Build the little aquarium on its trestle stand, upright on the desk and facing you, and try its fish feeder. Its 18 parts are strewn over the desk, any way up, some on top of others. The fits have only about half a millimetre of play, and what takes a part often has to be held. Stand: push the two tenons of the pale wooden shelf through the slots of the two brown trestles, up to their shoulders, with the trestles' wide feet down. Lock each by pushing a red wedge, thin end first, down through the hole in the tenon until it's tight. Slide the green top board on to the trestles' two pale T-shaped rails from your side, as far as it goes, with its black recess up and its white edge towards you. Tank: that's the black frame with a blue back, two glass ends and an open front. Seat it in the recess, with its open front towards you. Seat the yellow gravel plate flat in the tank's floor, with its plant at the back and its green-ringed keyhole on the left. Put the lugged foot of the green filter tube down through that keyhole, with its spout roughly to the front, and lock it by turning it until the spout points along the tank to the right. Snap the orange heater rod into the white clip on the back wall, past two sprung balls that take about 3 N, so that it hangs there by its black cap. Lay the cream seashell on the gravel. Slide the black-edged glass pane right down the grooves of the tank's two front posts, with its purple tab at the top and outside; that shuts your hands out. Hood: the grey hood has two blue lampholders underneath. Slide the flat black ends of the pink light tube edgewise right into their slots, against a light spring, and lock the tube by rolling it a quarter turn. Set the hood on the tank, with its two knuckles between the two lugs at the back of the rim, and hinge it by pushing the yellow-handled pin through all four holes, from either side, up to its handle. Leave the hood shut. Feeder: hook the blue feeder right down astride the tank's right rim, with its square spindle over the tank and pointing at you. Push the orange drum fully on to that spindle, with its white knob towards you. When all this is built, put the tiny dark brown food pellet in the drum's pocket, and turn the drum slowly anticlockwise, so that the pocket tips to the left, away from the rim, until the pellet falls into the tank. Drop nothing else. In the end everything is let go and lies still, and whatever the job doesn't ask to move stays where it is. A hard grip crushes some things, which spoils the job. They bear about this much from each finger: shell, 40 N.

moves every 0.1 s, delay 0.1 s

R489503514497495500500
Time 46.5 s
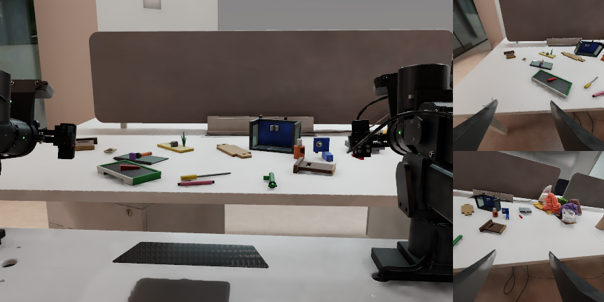C513 R575534424522522595597490480088 L416539437509529595599502490087

R478506529495489501500
R470501542496487501500
R467494549499486501500
R462493556499486501495
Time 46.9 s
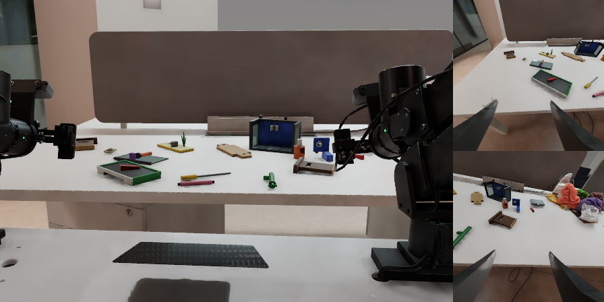C513 R564540436506537593599489497088 L416539437509529595599502490087

R459497560497485501495
R456501561495486501491
R456505560493487501493
R457508558491489500493
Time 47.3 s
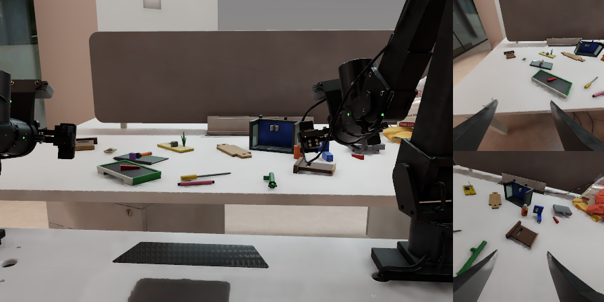C513 R549542460490544589598491516078 L416539437509529595599502490087

R457511556490489500500
R457513555489490499500
R457515554489490499500
R458515554488491499500
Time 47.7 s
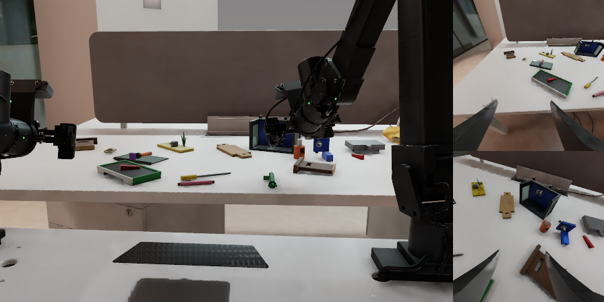C513 R534545480480554582596494528075 L416539437509529595599502490087

R459515553488492499500
R462514548489493499500
R465515543490493499500
R472514536491494499500
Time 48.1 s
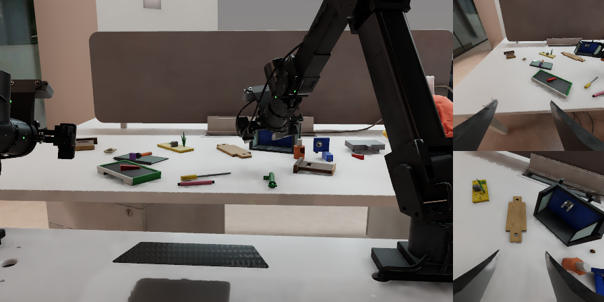C513 R517551504472565571592498538075 L416539437509529595599502490087

R477512530492495499500
R483509521494497499500
R488508514496498499500
R493507509
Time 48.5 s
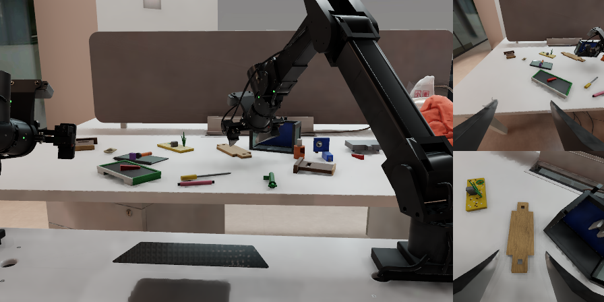C513 R510556514470570565591500542075 L416539437509529595599502490087

R496505506
R498502504
R498500503
R498498502
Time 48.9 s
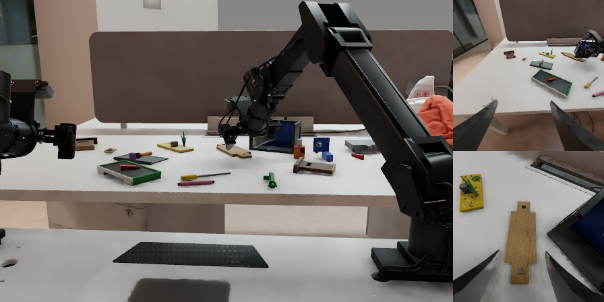C513 R509558516470571564591500542075 L416539437509529595599502490087

R499497501
R499497500
R499497500
R499497500
R499497500
R500497500
R500497500
R500498501
R500498501
R500498501
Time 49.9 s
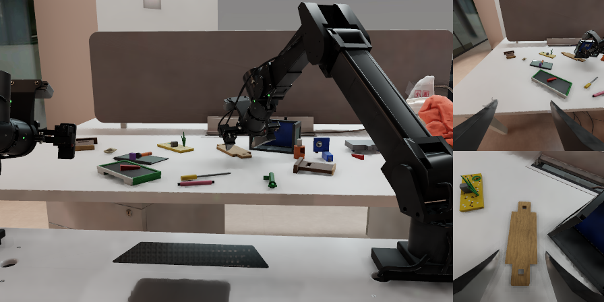C513 R509558516470571564590500543075 L416539437509529595599502490087

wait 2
R498500503
R495502505501499500500
R495506506
R496513504
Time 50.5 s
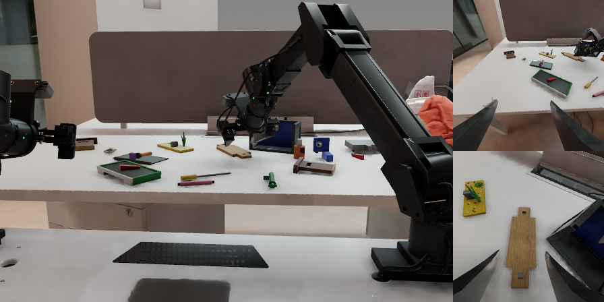C513 R508557518469570565590500543075 L416539437509529595599502490087

R498511503
R498509503
R498510503
R498510502
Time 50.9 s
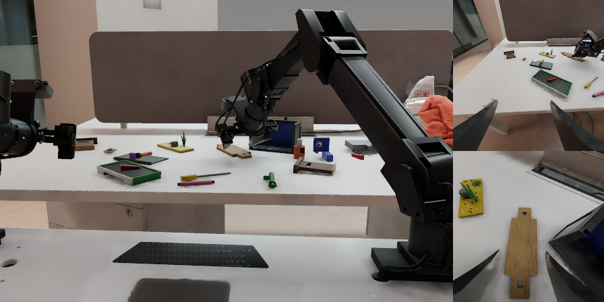C513 R507559520469569565590500543075 L416539437509529595599502490087

R498510501
R499507501
R499506500499500500460
R500506499499500500460
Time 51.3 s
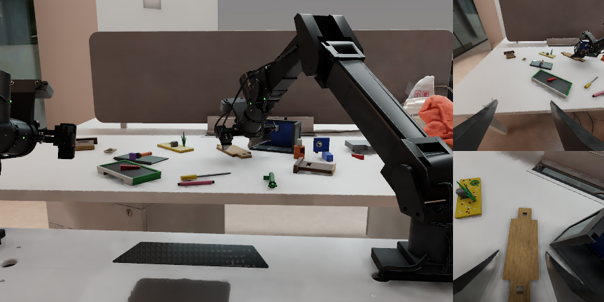C513 R506559520469570565590500543061 L416539437509529595599502490087

R500507499499500500460
R500506499499500500460
R500506499499500500470
R500505499499500500487
